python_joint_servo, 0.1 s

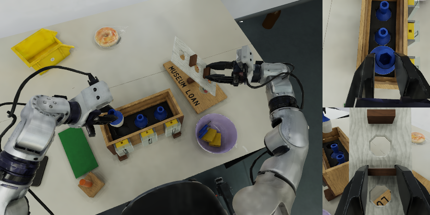R joints -55 -65 40 57 69 -11 85, 360 -239 185, 49 85 -18, 87 -49 1, 32. L joints -94 62 -62 3 -49 47 -63, 323 55 194, 8 -64 -77, -100 -9 -2, 21. Camera 82 8 688, 40 -14 -91, -34 -94 0
right.servo_j([-0.965, -1.131, 0.705, 1.003, 1.205, -0.193, 1.482])
right.gripper.move(0.032)
left.servo_j([-1.646, 1.088, -1.087, 0.050, -0.859, 0.819, -1.106])
left.gripper.move(0.021)

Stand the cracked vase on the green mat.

right.gripper.move(0.000)
left.servo_j([-1.645, 1.102, -1.083, 0.047, -0.867, 0.834, -1.098])
left.gripper.move(0.015)
